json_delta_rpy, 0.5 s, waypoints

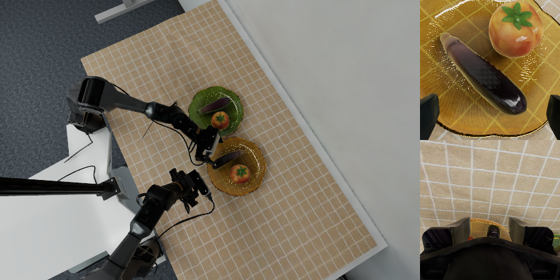R 264 -153 123, 35 5 -94, -12 99 1, 55. L 404 -85 90, 32 -62 -71, -73 -64 23, 95. Camera 312 -214 942, 11 21 -97, 88 -47 0

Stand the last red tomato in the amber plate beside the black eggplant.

{"right": {"position": {"x": 0.0, "y": 0.0, "z": -0.1}, "grip": 0.55}, "left": {"position": {"x": -52.6, "y": 77.9, "z": 8.2}, "rotation": {"roll": 1.8, "pitch": 2.8, "yaw": 1.9}, "grip": 0.94}}
